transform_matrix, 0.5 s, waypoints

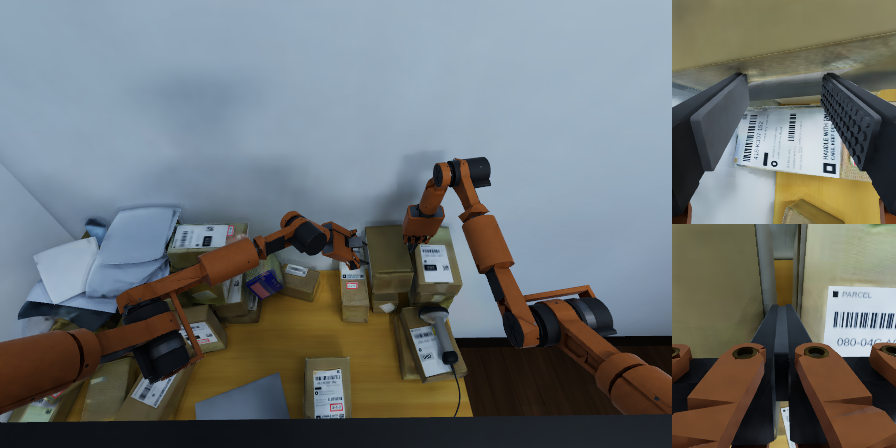R 617 -226 252, 19 -2 -98, -2 -100 2, 0. L 618 -91 222, 31 -55 -78, -94 -5 -34, 48. Base. Camera 59 1 985, 66 -1 -75, -1 -100 0
right matrix: 0.982 -0.022 0.186 0.617 -0.018 -1.000 -0.020 -0.226 0.187 0.016 -0.982 0.252; gripper: 0.000
left matrix: -0.144 -0.939 0.313 0.618 -0.837 -0.053 -0.545 -0.091 0.529 -0.340 -0.778 0.222; gripper: 0.048
base: 0.000 0.000 0.000

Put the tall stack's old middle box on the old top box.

right matrix: 0.983 -0.024 0.184 0.603 -0.021 -1.000 -0.017 -0.219 0.185 0.012 -0.983 0.267
left matrix: -0.143 -0.939 0.314 0.604 -0.836 -0.055 -0.545 -0.084 0.529 -0.341 -0.777 0.237
base: 0.000 0.000 0.001
